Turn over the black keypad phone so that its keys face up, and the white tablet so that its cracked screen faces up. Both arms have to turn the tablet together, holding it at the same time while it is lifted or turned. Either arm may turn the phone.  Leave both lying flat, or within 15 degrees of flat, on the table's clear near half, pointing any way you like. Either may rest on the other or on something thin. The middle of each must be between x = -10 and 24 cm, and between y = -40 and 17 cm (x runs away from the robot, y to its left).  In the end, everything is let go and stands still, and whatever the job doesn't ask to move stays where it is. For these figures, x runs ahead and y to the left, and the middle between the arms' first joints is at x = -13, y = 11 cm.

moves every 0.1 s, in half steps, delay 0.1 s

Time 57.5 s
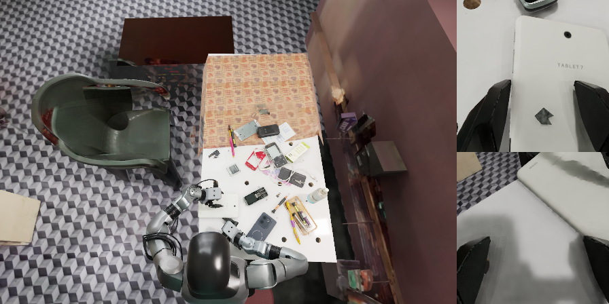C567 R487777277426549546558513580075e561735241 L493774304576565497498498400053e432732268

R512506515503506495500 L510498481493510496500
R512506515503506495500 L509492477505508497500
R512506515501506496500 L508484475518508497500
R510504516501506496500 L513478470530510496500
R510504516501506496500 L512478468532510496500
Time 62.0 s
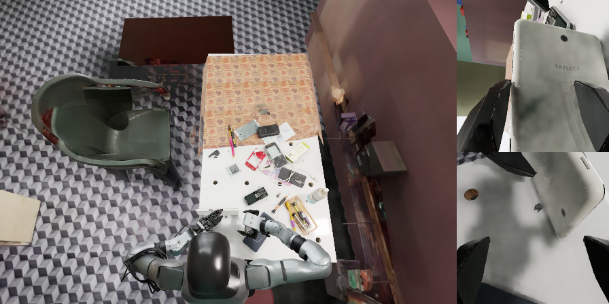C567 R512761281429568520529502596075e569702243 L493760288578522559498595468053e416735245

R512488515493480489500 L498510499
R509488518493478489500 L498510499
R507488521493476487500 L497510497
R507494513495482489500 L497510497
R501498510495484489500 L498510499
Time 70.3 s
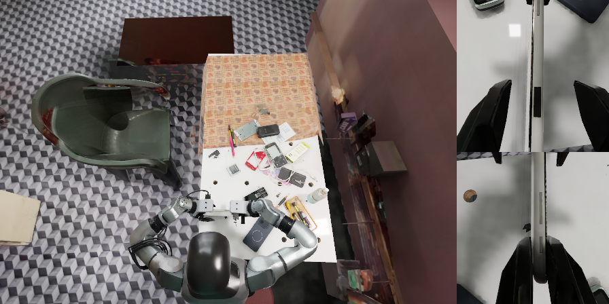C567 R502758289437578499504505600008e564711258 L485761287573568490496490401053e420727260

L506482517510498498500
L503488512508498498500
L501494506
hold
hold
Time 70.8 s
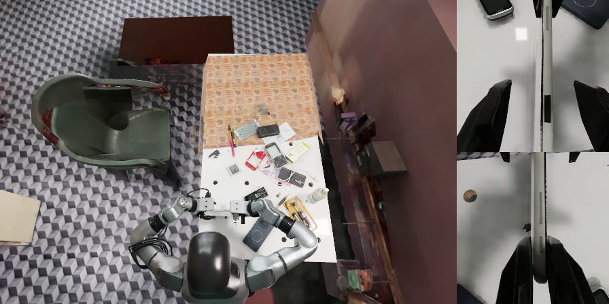C567 R502758289437578499504505600008e564711258 L486759289574567494496495400053e420727261

hold
L498502500500500500460
L498502500500500500460
L498502500500500500462
L498500500500500500481
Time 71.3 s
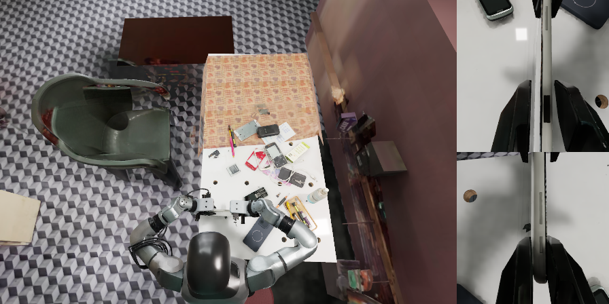C567 R502758289437578499504505600008e564711258 L486759289574567494496495400009e420727261

L498502500500500500492
L499502502500500500492
L499502502500500500492
R500488498510500499492 L500490498510498499492
R501478496520498499492 L500478494521500501492
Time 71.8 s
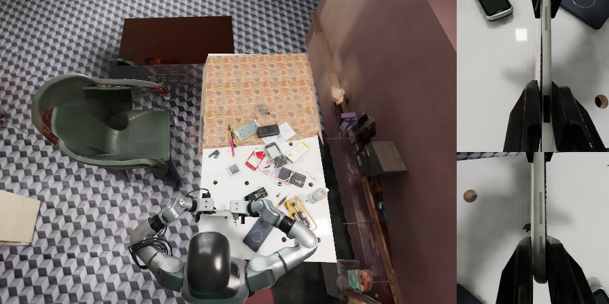C567 R502758288437578500504504600008e564710257 L486759288574567494496496400009e419727260

R501474496533498500492 L501474496533498500492
R500476502539498500492 L500476502539498500492
R500482508543498499492 L502484508541498500492
R501482518545498499492 L503484518545498499492
R502490522545498499492 L502490522545498499492
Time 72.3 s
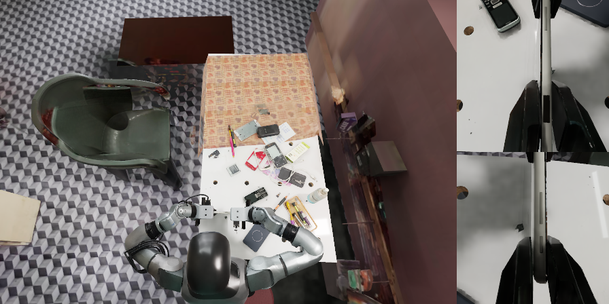C567 R503755287437576518504479598008e567707251 L486755288575566511496520402009e416726256

R503492526547498498492 L503494526545498499492
R503498528547498498492 L504500530548498500492
R506504530547498496492 L504506530548498500492
R504510530545498497492 L503512528548498500492
R503514528543498497492 L503516528545498499492
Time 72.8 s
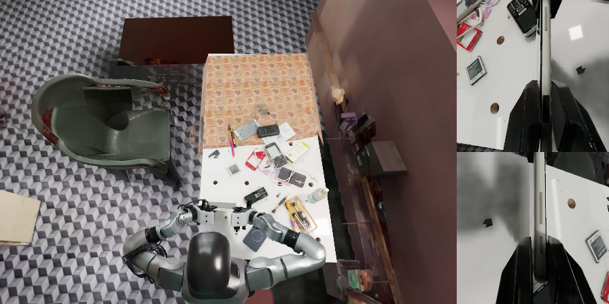C567 R503756292438567541503450586008e568708248 L487757293575558531497550413009e415728252

R503510518531498498493 L501512520531498500492
R502510514527498499492 L502510516527498499492
R502512514527498499492 L502512514527498499492
R502516514529498499492 L502518514527498499492
R503508512522500498492 L502510514522498498492
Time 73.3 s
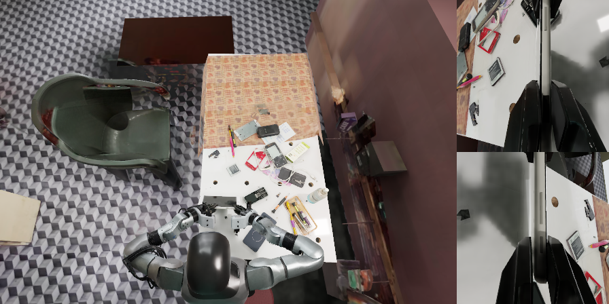C567 R504760295438557553502433574008e568713247 L487761296575550543498567425009e415731249

R502508508518500497492 L501510510518498499492
R501508506518500497492 L500510506518498499492
R501512504518498499492 L500512506518498499492
R501510504516498500492 L501512506516498500492
R501508504516498500492 L501510506516498500492
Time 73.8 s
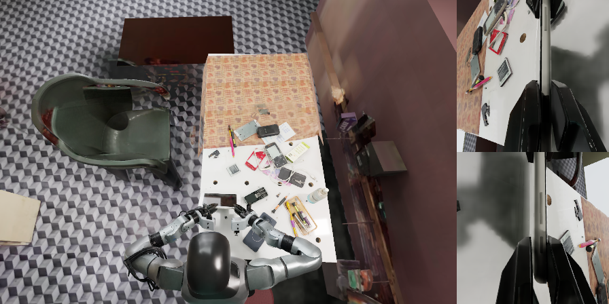C567 R504763296438551560502425566008e568717246 L488763297575545548498575434009e416733247

R501508504514500498492 L499508504515498500492
R499504502510500499492 L499506504510498499492
R498504500508498500492 L499506504508498500492
R500504500508498500492 L500506502508498500492
R498504499508498500492 L500506502510498499492
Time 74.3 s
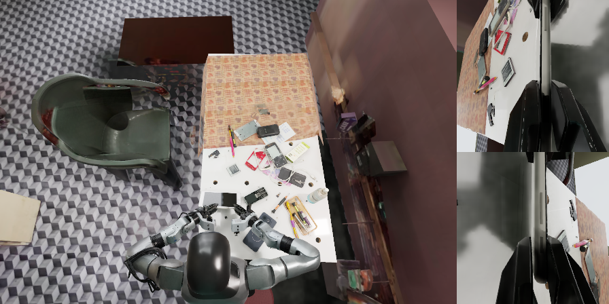C567 R504764297438547563502421561008e567719246 L488765297575541551498579439009e416734246

R500504498508498500492 L500506500510498499492
R498504499508500500492 L498506500510498499492
R498504499508500500492 L498506500508500500492
R498504499510500499492 L499506502508500500492
R500504498510498499492 L500506502510498499492
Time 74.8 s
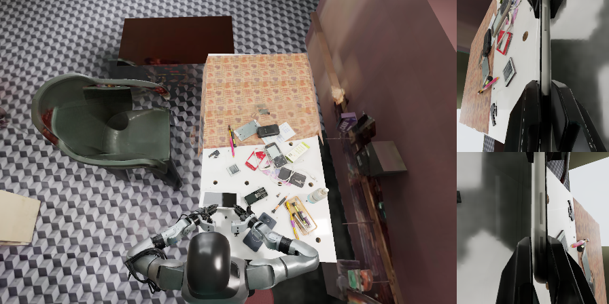C567 R504766296438544565502418557008e567721245 L488767297575538553498582443009e416735246

R500506498510498499492 L500508500510498499492
R498506499508498500492 L500506500508498500492
R498506499508498500492 L500506500508498500492
R499504496 L500506500
R499502496
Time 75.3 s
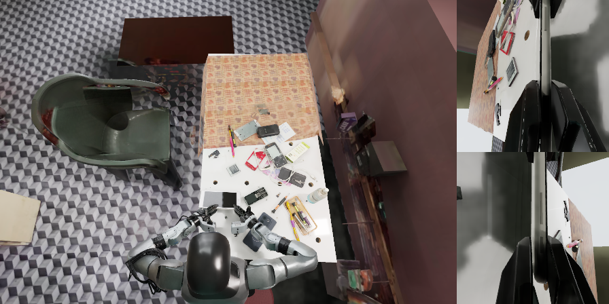C567 R504767297438540568501414552008e566723245 L488768297575535556499585448009e417736245

R499500496
R497500497
R497500497
R499500496
R497500497
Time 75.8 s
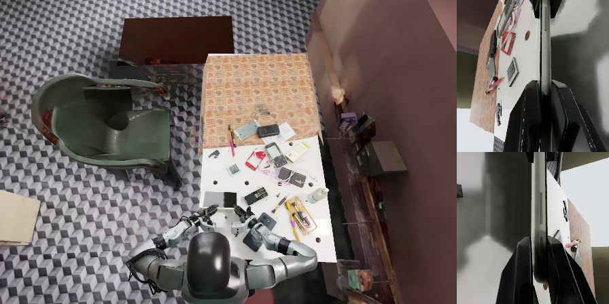C567 R504767297438540568501414551008e566723245 L488768297575535556499586448009e417737245

hold
hold
hold
R500500498500500500540 L501498498500500500540
R500500498500500500540 L501498498500500500540
R498498499500498502540 L503496497500502498540
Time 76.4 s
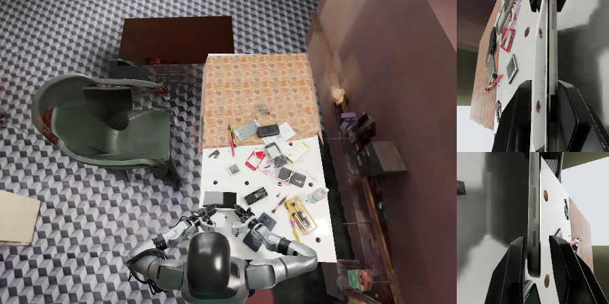C567 R505768296439541568500415552038e566723245 L487769297574536558499586448038e417737245

R496496501500498502532 L505496497500504498531
R496496501500498502518 L505496497500504498518
R499496502500500500507 L502498500500502500507
hold
hold
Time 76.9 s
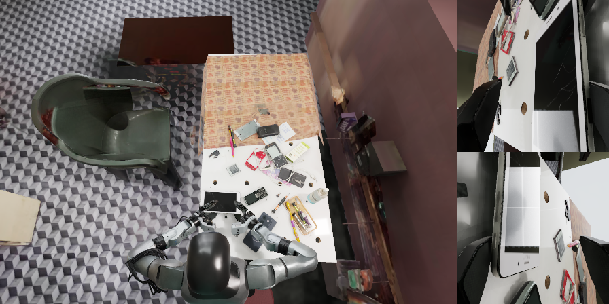C567 R504768296438541567500415552069e566723245 L488769297575535556499586448070e417736245

hold
R503504497492500502500 L497504497492500500500
R506508492484500500500 L494510491484500500500
R507512488478500502500 L491512488475498500500
R507510488476502502500 L493512487473500499500
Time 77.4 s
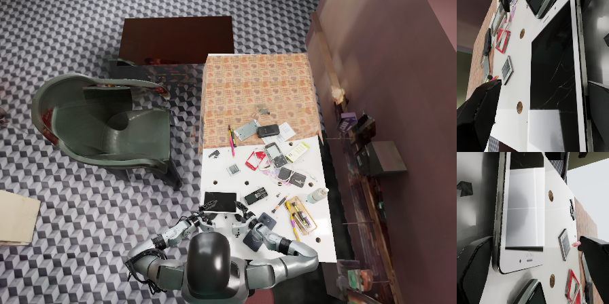C567 R506769295439546564500419558069e567721245 L487770296575540553498582442070e416736245

R504508484474500503500 L493510487473498499500
R504506484474500503500 L492510485473500501500
R504504484474500503500 L492508485473500501500
R504506484472500503500 L490508486473498501500
R507492486482500503500 L488494486482498501500
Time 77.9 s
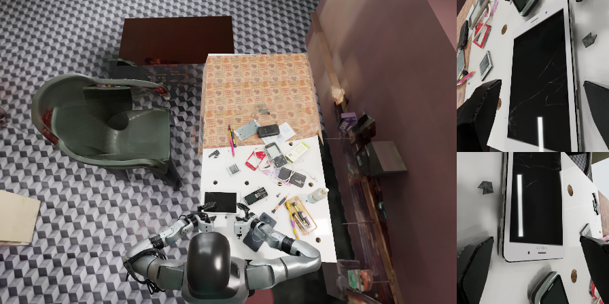C567 R507771292439557555501431573069e568717245 L485772293575549545498569428070e415733245

R509480487490500502500 L485482489490498501500
R508480490 L487482491
R506478492 L490482492
R509476494 L488478495
R511472495 L485476498
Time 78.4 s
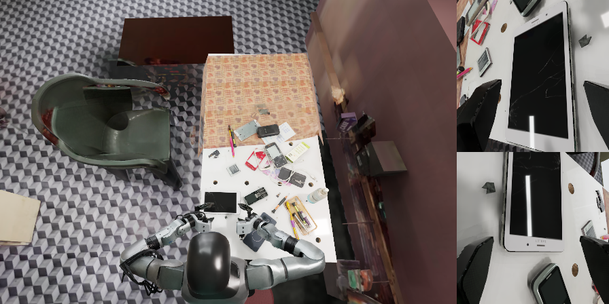C567 R510766291439559553501434575069e569711244 L482767291575550544498567426070e412729244

R510474498 L485478498
R510474498 L487476497
R512472499 L487474497
R512470499 L487472497
R508476498 L489480497
